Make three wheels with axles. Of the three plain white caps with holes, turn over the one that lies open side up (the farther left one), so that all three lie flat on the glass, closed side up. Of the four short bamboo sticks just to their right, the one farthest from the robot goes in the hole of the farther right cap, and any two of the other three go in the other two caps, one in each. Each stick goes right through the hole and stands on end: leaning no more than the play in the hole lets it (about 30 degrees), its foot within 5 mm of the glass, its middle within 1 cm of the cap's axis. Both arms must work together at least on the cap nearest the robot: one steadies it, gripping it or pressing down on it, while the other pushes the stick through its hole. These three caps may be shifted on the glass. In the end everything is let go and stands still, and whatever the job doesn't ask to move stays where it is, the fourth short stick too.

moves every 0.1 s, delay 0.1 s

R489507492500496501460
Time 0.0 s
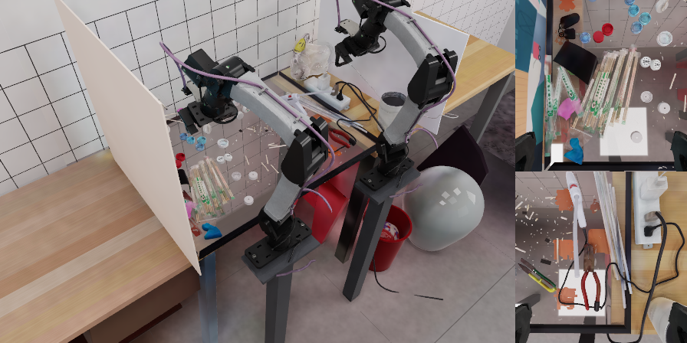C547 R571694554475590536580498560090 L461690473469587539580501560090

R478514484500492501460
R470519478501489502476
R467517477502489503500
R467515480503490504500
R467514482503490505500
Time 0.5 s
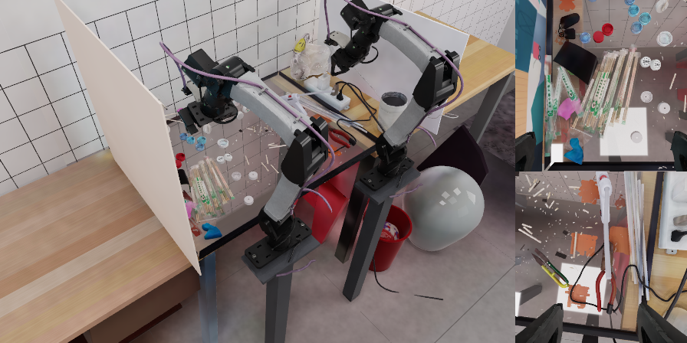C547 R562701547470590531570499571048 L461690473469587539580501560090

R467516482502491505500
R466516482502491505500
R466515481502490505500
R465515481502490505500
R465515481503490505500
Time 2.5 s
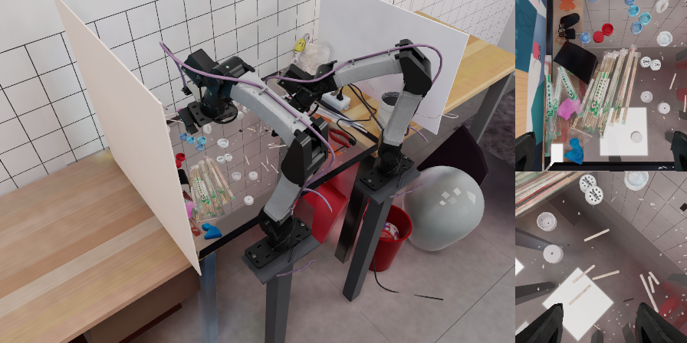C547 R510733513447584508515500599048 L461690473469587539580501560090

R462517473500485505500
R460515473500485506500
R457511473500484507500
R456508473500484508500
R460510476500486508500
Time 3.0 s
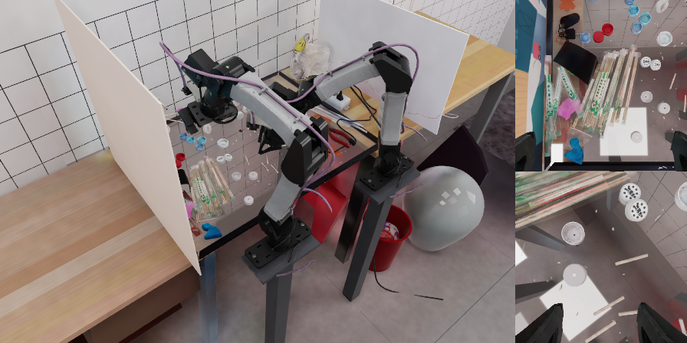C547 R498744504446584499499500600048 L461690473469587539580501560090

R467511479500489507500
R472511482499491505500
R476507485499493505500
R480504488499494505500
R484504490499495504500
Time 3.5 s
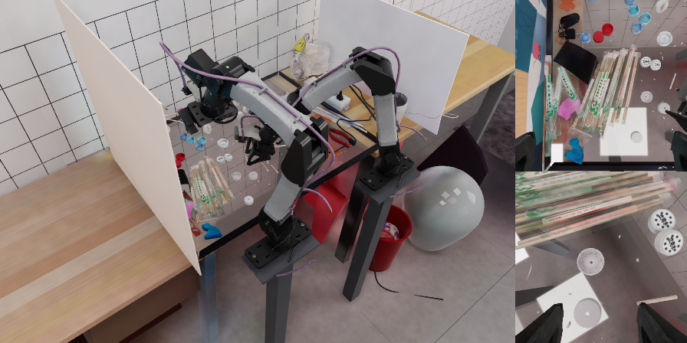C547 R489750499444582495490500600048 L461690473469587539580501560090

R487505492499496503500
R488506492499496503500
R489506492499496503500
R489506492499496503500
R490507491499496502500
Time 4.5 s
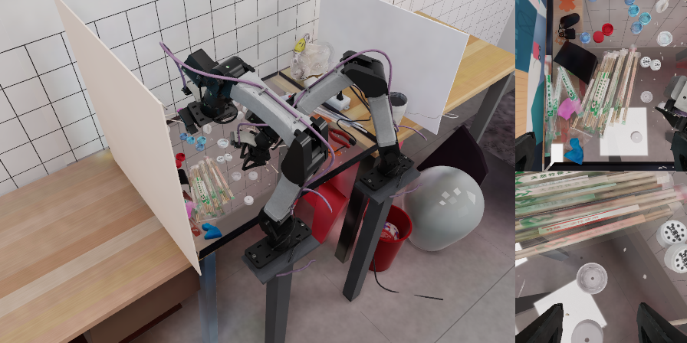C547 R485755498442581494488499599048 L461690473469587539580501560090

R496501494499497501500
R496501494499497501500
R496501494499497501500
R496501494499497501500
R497501494
R497500495
R497498497
R497498498
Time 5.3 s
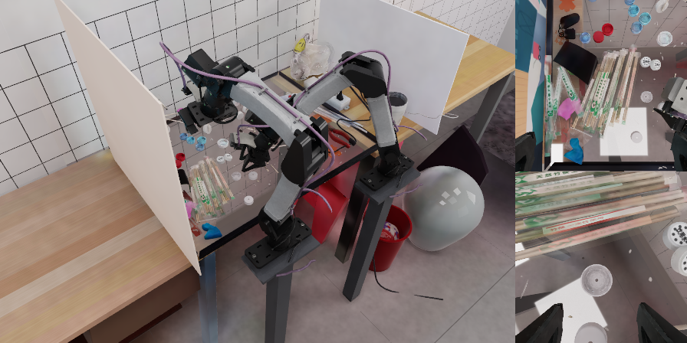C547 R485756497442581493487499599048 L461690473469587539580501560090

R498498498
R498498499
R498498499
R498498499
R498498499
R498498499
R498498499
R498499499
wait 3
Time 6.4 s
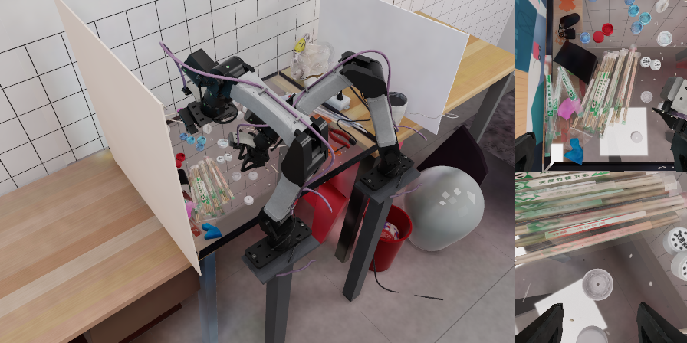C547 R484755497441580492486500599048 L461690473469587539580501560090

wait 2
R499506499
R496511499
R495516498
R494518498
R495510499
R494508500
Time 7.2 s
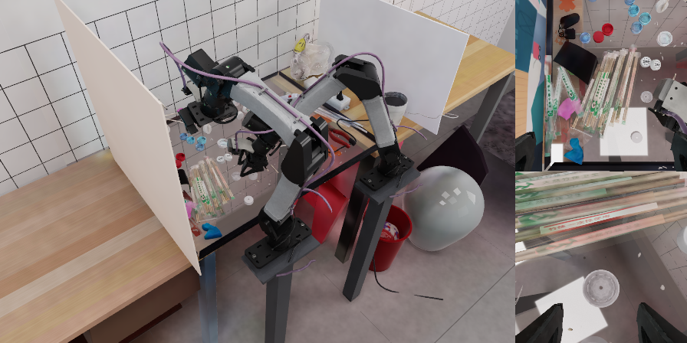C547 R483761496442581491485500599048 L461690473469587539580501560090

R493506500
R494508500
R496506500
R497505501
R496505501
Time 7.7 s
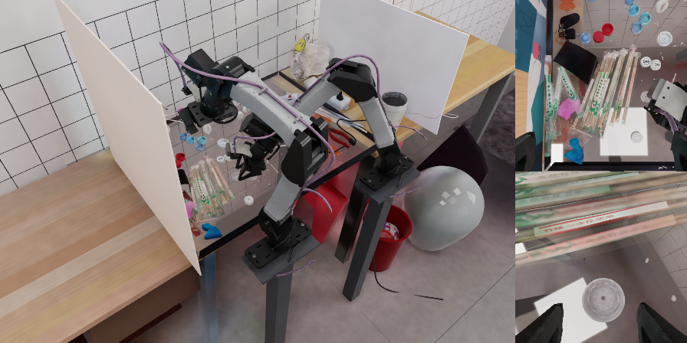C547 R482764495442581491484500599048 L461690473469587539580501560090

R496507501
R496509501
R498506501
R498502502
R498500502
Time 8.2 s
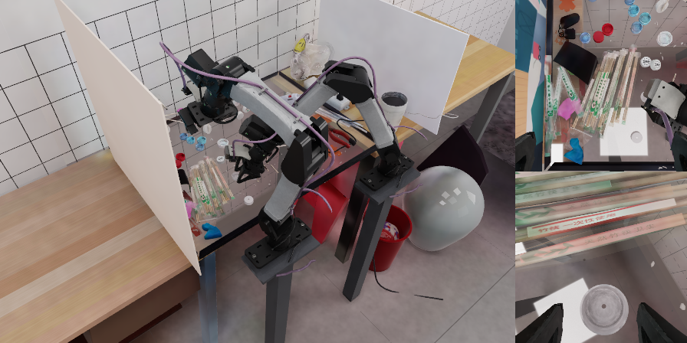C547 R481767495442581491484500599048 L461690473469587539580501560090

R499499502
hold
hold
hold
hold
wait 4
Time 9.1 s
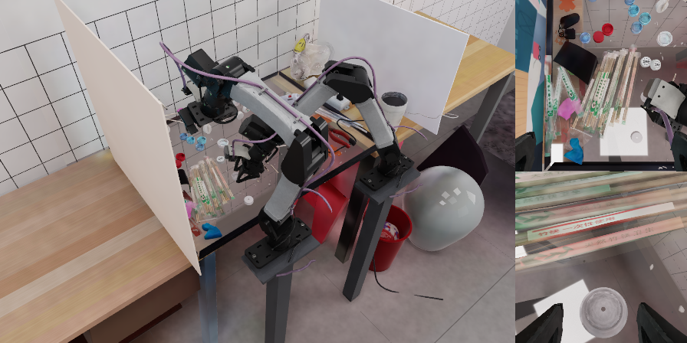C547 R480766495441580491485500599048 L461690473469587539580501560090

R501501501500501499495
R500501501500501500495
R500501501500501500494
R501501500500500500494
R501501500500500499494
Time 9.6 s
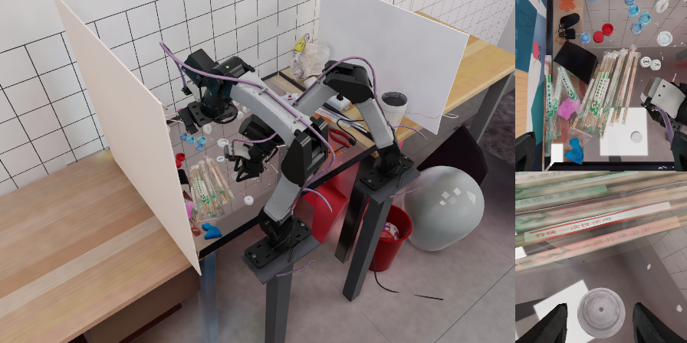C547 R480766495441580492486500599041 L461690473469587539580501560090

R501501500500500499494
R501501500500500499494
R501501500500500499494
R501501500500500499494
R501501500500500499494
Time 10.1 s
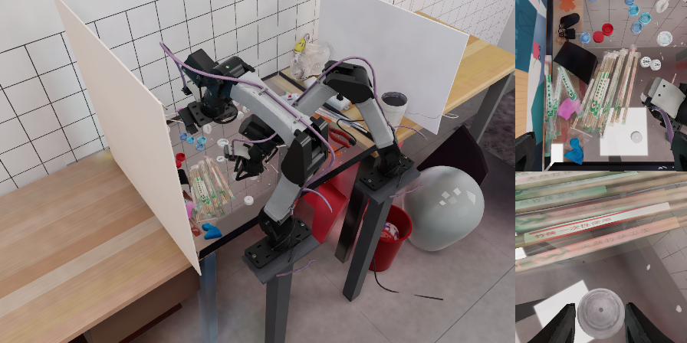C547 R480766495441580492486500599031 L461690473469587539580501560090

R501501500500500499494
R501501500500500499494
R502501500500500499495
R502502500500500499495
R502493499498501498507
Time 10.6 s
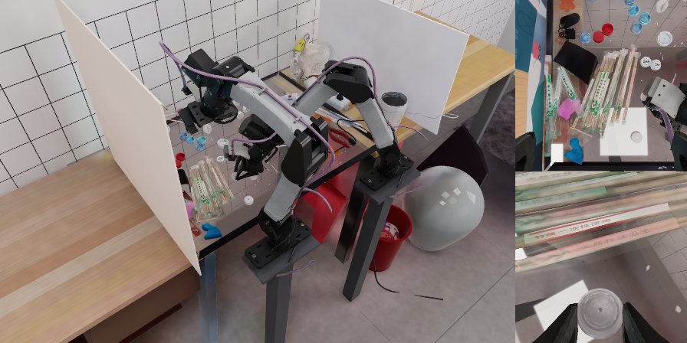C547 R480766495441580492486500599028 L461690473469587539580501560090

R501485499496501498500
R501480499490504494500
R502477498483506492500
R503476498478508490500
R506478498475509489500
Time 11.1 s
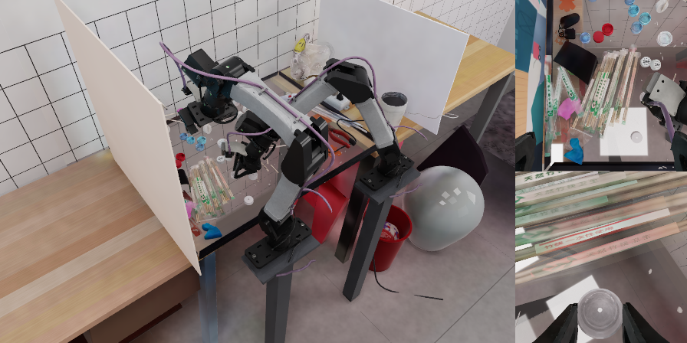C547 R479764494444582489489506599028 L461690473469587539580501560090

R509481500474510487500 L505511504506502497495
R510484498474510486500 L509523507512504494495
R510487498473509485500 L514531510517506491494
R510491498472509484500 L515526515522507491494
R512495500472509484500 L514521520525508493494
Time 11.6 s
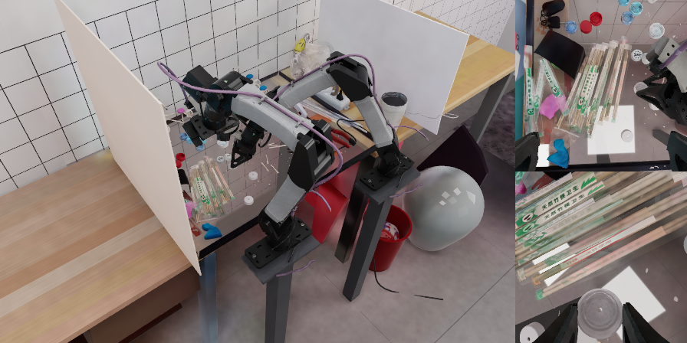C547 R477754496451582472506535593028 L464701473478586545581490558084

R512495500472509483500 L513520522526509493494
R512492500471509484500 L513520522526509493494
R509490500471508485500 L513519523527509493494
R510489500471509485500 L514518522527509493494
R510488500471509485500 L514517522528509494494
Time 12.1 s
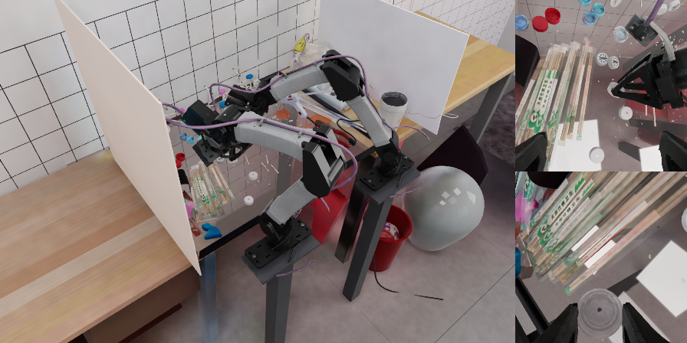C547 R477751499458578454524559577028 L470716477493575566580465548073

R510488499471509485500 L513515522528509494494
R509486499471508485500 L513515521528509493494
R508486500470509485500 L512514520528508493494
R508485501470509485500 L512514520528508493494
R509485501470509485500 L511514521528508492494
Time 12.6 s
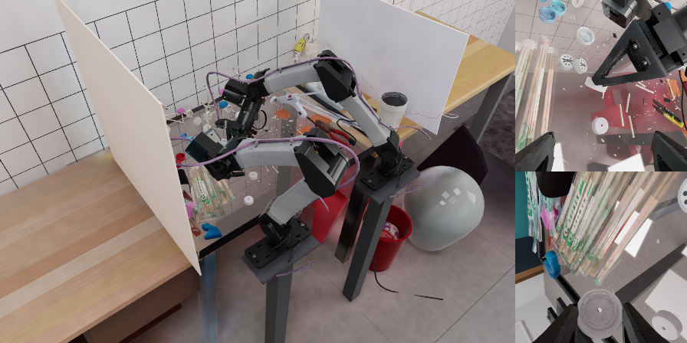C547 R477747502462568437543573553028 L477730481507555583577444531063

R508485500471509486500 L509510522527508493494
R508487498476506489500 L504499519522507497494
R507486499477506490500 L501491521517505502494
R506486499478506491500 L499486523513504505495
R505487501479506491500 L502491522509503503500
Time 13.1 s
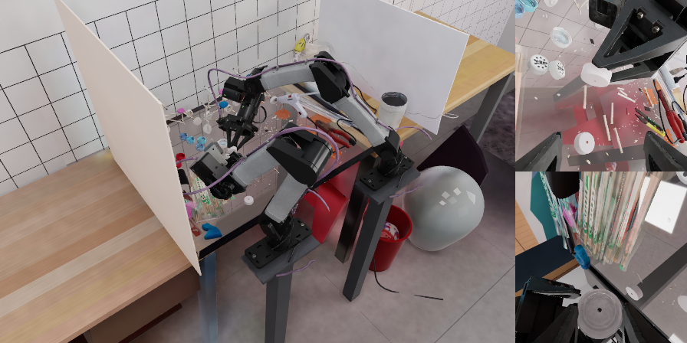C547 R477743503463556426556577530028 L480739487515536592572432515053

R505490501484504493500 L501493514506502501500
R504490501485504494500 L498494512504500501500
R505491500486504495500 L497495511
R504491501486504495500 L499497511
R504491502486504495500 L499498511
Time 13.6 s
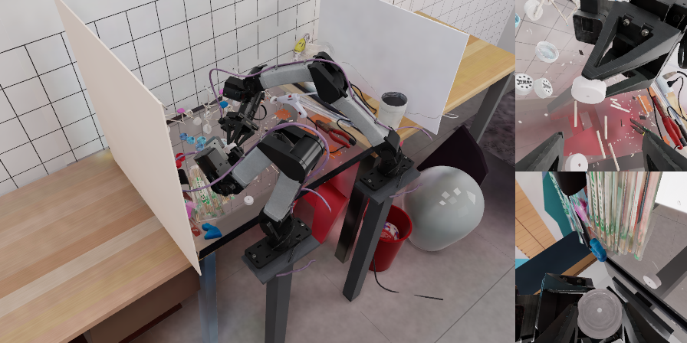C547 R477741504462548421563576516028 L480737493517531594573433509052

R504492502486503495500 L498497511
R504492502486503495500 L498497511
R504493502488503496500 L497496509
R505493501490502497500 L497495507
R504494500492501498500 L497495505
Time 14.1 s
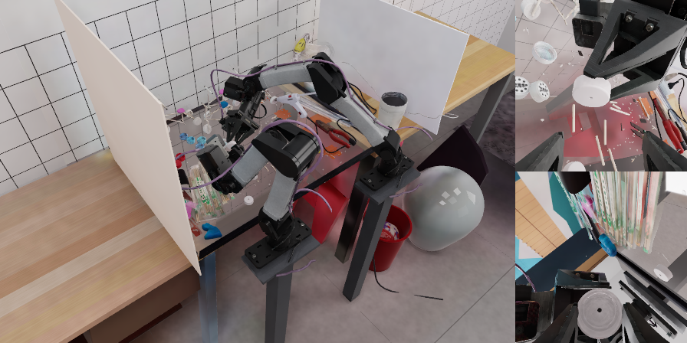C547 R477739505461543419567574507028 L481738495517532593573432510052

R505495500493501499500 L497495504
R504496500494501499500 L498495504
R504496500494501499500 L498495503
R504496501494501499500 L498495503
R504496501494500500500 L498495503
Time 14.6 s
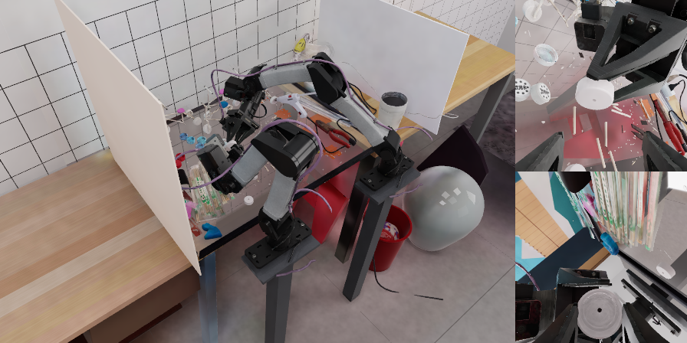C547 R477739505461542418568573506028 L480738496516531594573432510052

R504496501494500500500 L498495503
R504496501494500500500 L498495503
R504496501495500500500 L499495503
R504496501495500500500 L499496502
R504496501495500501500 L500498502
